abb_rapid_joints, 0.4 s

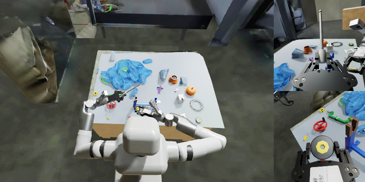R joints 37 64 -73 -127 71 3 0, 344 12 185, 44 86 -25, 81 -50 -30, 51. L joints -4 36 -1 -104 -40 6 -64, 415 125 298, 34 -93 12, -93 -35 -13, 16. Camera -122 19 1243, 51 1 -86, 3 -100 1
T_ROB_R: MoveAbsJ [37.5,64.2,-73.2,-126.6,71.2,2.8,-0.3], vmax, fine, tool0;
T_ROB_R: g_MoveTo 51.1;
T_ROB_L: MoveAbsJ [-3.7,36.4,-1.0,-103.7,-40.3,5.6,-63.6], vmax, fine, tool0;
T_ROB_L: g_MoveTo 15.6;

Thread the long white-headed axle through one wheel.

T_ROB_R: MoveAbsJ [35.6,74.0,-69.7,-126.3,80.3,-7.8,11.3], vmax, fine, tool0;
T_ROB_R: g_MoveTo 39.9;
T_ROB_L: MoveAbsJ [-8.6,40.4,2.5,-102.4,-37.1,-2.0,-63.5], vmax, fine, tool0;
T_ROB_L: g_MoveTo 0.0;
